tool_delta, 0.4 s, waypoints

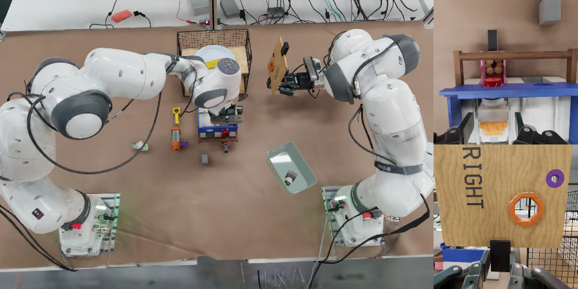R 228 918 693, -100 0 -7, -7 0 100, 26. L 26 971 545, -1 100 1, -100 -1 -3, 51. Camera 1055, -1 91 40, 100 1 0

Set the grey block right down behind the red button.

R500501501500501499474 L539522430501500498499
